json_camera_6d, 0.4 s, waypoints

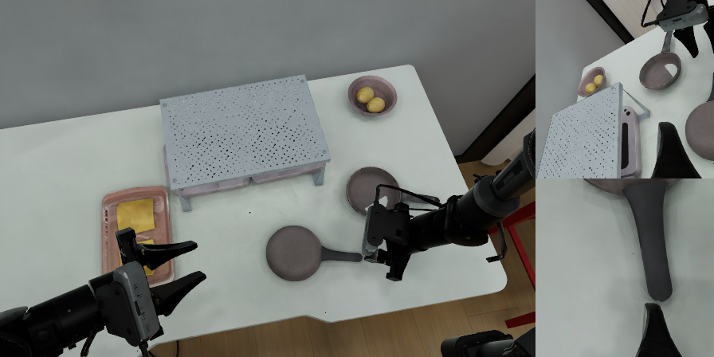R 206 134 804, -41 32 85, 24 -87 44, 41. L -103 113 552, 81 -28 52, 20 96 21, 39. Camera 859, 0 -42 -91
{"right": {"position": [0.206, 0.134, 0.804], "rotation": [-0.881, -0.383, -0.279, 0.239, -0.867, 0.438], "gripper": 0.041}, "left": {"position": [-0.103, 0.113, 0.552], "rotation": [0.554, 0.072, -0.829, 0.197, 0.957, 0.214], "gripper": 0.039}}

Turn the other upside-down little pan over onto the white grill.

{"right": {"position": [0.188, 0.137, 0.797], "rotation": [-0.832, -0.294, -0.470, 0.070, -0.896, 0.438], "gripper": 0.042}, "left": {"position": [-0.103, 0.113, 0.552], "rotation": [0.554, 0.072, -0.830, 0.197, 0.957, 0.214], "gripper": 0.040}}
